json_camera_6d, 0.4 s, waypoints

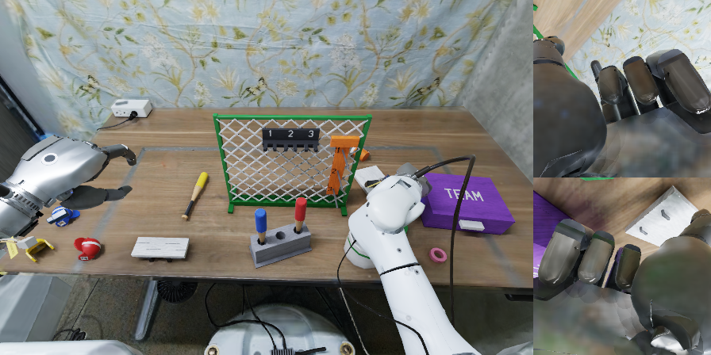R 338 22 773, -9 37 93, -96 23 -18, 92, tips -67 -109 234, -70 -223 234, -22 -139 139, -2 -145 134, 13 -153 126. L -270 -3 521, 13 11 98, 9 -99 10, 38, tips -54 147 218, -55 197 220, -21 151 135, -3 156 125, 14 163 110. Camera 630, -2 -69 -73
{"right": {"position": [0.338, 0.022, 0.773], "rotation": [0.277, 0.902, -0.330, -0.957, 0.227, -0.184], "gripper": 0.092, "thumb": [-0.067, -0.109, 0.234], "index": [-0.070, -0.223, 0.234], "middle": [-0.022, -0.139, 0.139], "ring": [-0.002, -0.145, 0.134], "little": [0.013, -0.153, 0.126]}, "left": {"position": [-0.270, -0.003, 0.521], "rotation": [-0.987, -0.076, 0.141, 0.091, -0.991, 0.103], "gripper": 0.038, "thumb": [-0.054, 0.147, 0.218], "index": [-0.055, 0.197, 0.220], "middle": [-0.021, 0.151, 0.135], "ring": [-0.003, 0.156, 0.125], "little": [0.014, 0.163, 0.110]}}

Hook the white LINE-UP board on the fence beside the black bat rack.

{"right": {"position": [0.335, 0.039, 0.814], "rotation": [0.269, 0.904, -0.332, -0.959, 0.220, -0.177], "gripper": 0.094, "thumb": [-0.067, -0.109, 0.234], "index": [-0.070, -0.222, 0.234], "middle": [-0.022, -0.139, 0.139], "ring": [-0.002, -0.145, 0.134], "little": [0.013, -0.153, 0.126]}, "left": {"position": [-0.269, -0.003, 0.521], "rotation": [-0.987, -0.076, 0.141, 0.091, -0.991, 0.102], "gripper": 0.040, "thumb": [-0.054, 0.147, 0.218], "index": [-0.055, 0.196, 0.219], "middle": [-0.021, 0.151, 0.135], "ring": [-0.003, 0.156, 0.125], "little": [0.014, 0.163, 0.110]}}
